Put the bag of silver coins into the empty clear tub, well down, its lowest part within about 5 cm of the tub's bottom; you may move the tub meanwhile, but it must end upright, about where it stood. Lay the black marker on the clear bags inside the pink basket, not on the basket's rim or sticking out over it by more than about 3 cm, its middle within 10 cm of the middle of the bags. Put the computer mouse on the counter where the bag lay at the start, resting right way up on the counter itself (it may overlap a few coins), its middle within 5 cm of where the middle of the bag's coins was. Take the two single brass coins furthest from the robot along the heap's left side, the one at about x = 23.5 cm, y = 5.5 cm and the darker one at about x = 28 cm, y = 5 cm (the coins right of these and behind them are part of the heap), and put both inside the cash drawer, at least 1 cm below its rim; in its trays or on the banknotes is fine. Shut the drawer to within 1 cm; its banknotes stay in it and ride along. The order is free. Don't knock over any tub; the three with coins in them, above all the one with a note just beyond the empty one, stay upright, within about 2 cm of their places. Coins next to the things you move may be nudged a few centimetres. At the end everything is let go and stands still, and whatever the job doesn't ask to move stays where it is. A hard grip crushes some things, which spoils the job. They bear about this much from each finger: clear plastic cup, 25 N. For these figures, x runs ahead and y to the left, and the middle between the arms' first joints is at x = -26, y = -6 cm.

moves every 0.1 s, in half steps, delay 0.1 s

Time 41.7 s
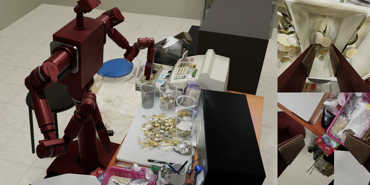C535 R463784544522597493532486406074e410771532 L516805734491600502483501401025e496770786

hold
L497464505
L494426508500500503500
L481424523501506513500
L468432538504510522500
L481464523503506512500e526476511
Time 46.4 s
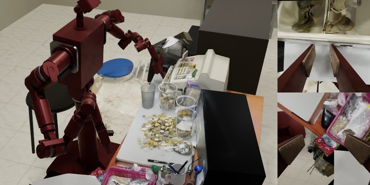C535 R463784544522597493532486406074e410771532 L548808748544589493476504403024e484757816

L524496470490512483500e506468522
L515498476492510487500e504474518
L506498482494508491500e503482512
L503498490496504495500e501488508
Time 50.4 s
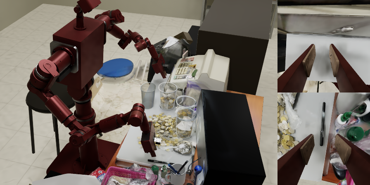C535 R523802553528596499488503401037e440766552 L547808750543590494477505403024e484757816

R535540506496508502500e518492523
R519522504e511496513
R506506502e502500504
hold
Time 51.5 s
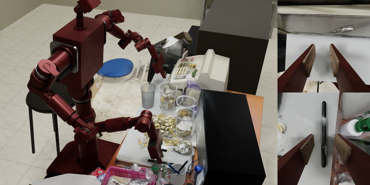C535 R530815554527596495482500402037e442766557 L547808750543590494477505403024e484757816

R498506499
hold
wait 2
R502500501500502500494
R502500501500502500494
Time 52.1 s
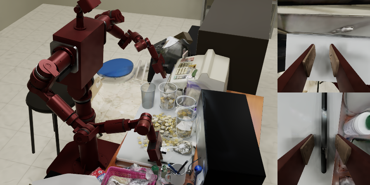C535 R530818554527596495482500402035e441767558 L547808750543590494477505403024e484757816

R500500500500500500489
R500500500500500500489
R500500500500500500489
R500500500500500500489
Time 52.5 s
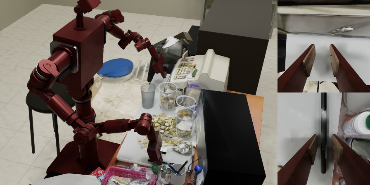C535 R530818554527596495482500402021e441767558 L547808750543590494477505403024e484757816

R500500500500500500491
R500500500500500500492
R500500500500500500494
R500500500500500500494
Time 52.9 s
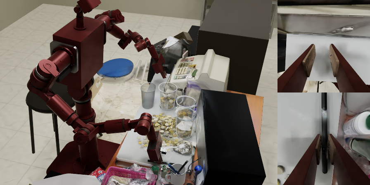C535 R530818554527596495482500402011e441767558 L547808750543590494477505403024e484757816

R500500500500500500495
R500500500500500500504
R497458500
R494416501
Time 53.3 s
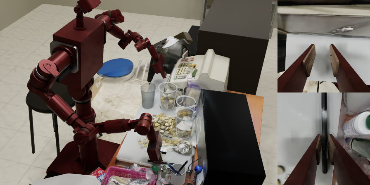C535 R530817554527596495482500402011e442766557 L547808750543590494477505403024e484757816

R491406491
R484408484
R476414468
R469420458e507482480
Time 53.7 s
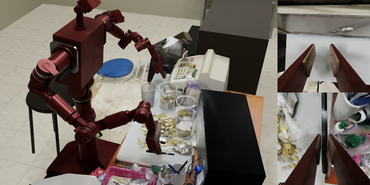C535 R527797552527596495482500402011e445762554 L547808750543590494477505403024e484757816

R465428450e504484481
R464432447
R462432446
R461432445
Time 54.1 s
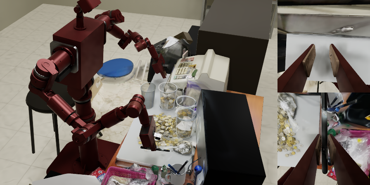C535 R519781541527596495482500402011e446758548 L547808750543590494477505403024e484757816

R479462468
R496490492
hold
hold
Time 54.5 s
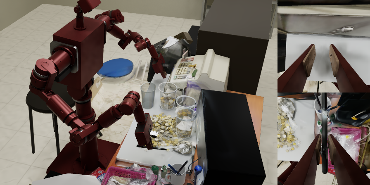C535 R516774535527596495482500402011e445755542 L547808750543590494477505403024e484757816

R489518487e485514497
R460562456506502499500e446544486
R422608420507506500500e401572476
R388628392504508501500e368578472
R366618382499510502500e355568472
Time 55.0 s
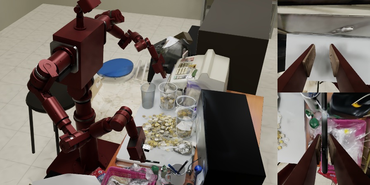C535 R504790523527596498480503402011e432764540 L547808750543590494477505403024e484757816

R370592397495510504500e369548480
R410556433493506503500e412526489
R463520473e464510496
R492504497
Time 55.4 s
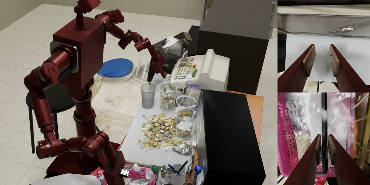C535 R482806505526596493475500403011e409773536 L547808750543590494477505403024e484757816

hold
hold
hold
R500500500500500500515
R500500500500500500515
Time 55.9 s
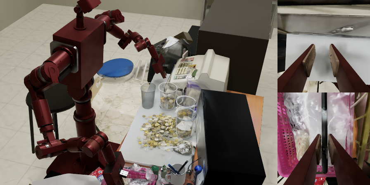C535 R482806505526596493475500403016e408774536 L547808750543590494477505403024e484757816

R500500500500500500505
hold
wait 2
R498458506500500500506
R498418513500498500506
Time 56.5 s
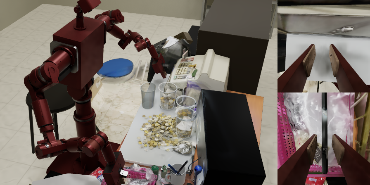C535 R482805505526596493475500403028e409773535 L547808750543590494477505403024e484757816

R511414530501496496512
R521422547499494494511
R523424554497492493513
R524424556499492492511
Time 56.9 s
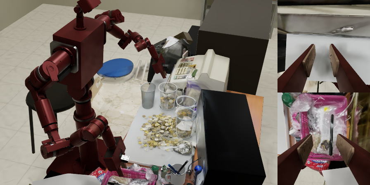C535 R485787512530595494478500402046e417769534 L547808750543590494477505403024e484757816

R524426556500492493513
R522426555499492494511
R524424556497492493513
R524424556497492493511
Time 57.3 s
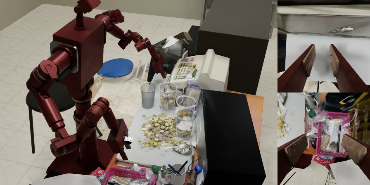C535 R489771525535594495485500401068e428764535 L547808750543590494477505403024e484757816

R512458531
R505490506
hold
hold
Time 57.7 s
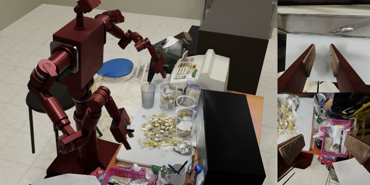C535 R492763531537593495488500401074e435760537 L547808750543590494477505403024e484757816

hold
R504500501501500498500e500500503
R523500502503498495500e507502510
R546500504504496491500e514502522
R567502506508496486500e519504531
R583506508507494483500e522506541
R596512510506494482500e527506549
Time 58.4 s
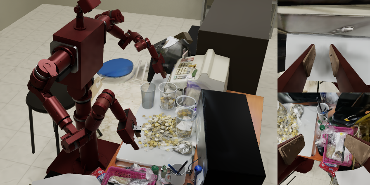C535 R504763531545589500491505401074e439760542 L547808750543590494477505403024e484757816

R603520515508494481500e528504557
R609528519508492481500e529502563
R612538526504492483500e529500570
R609550536502492484500e526500573
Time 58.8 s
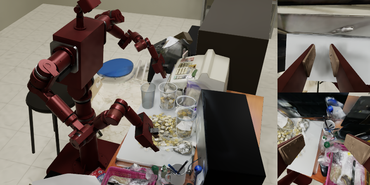C535 R527768534557582507497511401074e444761554 L547808750543590494477505403024e484757816

R604560547500492486500e522498575
R596568562500490490500e521494577
R590570574497488490500e518492574
R580570587494486491500e514492574
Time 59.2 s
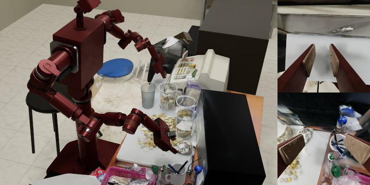C535 R549781545564576511505510401074e449760571 L547808750543590494477505403024e484757816

R568570598493486493500e510490569
R557562600492486494500e506488563
R545554601493484495500e506486556
R536544594495486494500e502488548
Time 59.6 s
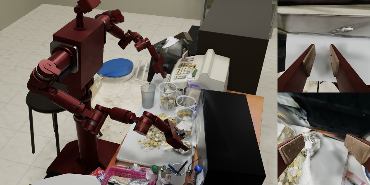C535 R563795566566573514517504401074e451758585 L547808750543590494477505403024e484757816

R526532580496488495500e501490540
R517522562497490498500e500492527
R509512536497494498500e500496514
R503504512e498500506
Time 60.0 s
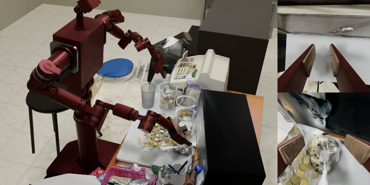C535 R568802581567572518525501403074e451756592 L547808750543590494477505403024e484757816

hold
hold
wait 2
R506508502e501500496
R517526507502496494500e502502484
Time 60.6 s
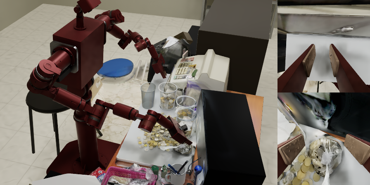C535 R568803583567572518526500403074e451756593 L547808750543590494477505403024e484757816

R526544509505494489500e503504472
R524554507505496489500e502502467
R518548503504500491500e502502470
R512530501505502493500e501500478
